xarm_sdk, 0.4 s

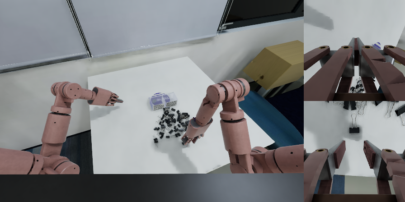R 320 -177 62, 0 1 -100, 41 -91 0, 35. L 570 187 77, 48 -46 -74, 53 -52 67, 0. Base. Camera 59 0 658, 66 0 -75, 0 -100 -1
right.set_servo_cartesian([319.6, -176.9, 61.8, -179.8, -0.3, 23.9])
right.set_gripper_position(364)
left.set_servo_cartesian([569.8, 187.4, 77.2, 138.1, -0.1, 45.8])
left.set_gripper_position(0)
base.move(0.0, 0.0, 0.0)

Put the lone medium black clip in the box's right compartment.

right.set_servo_cartesian([341.9, -166.1, 35.2, -180.4, -0.2, 25.8])
right.set_gripper_position(352)
left.set_servo_cartesian([569.8, 187.6, 77.2, 138.1, -0.1, 45.8])
base.move(0.1, 0.3, 0.0)
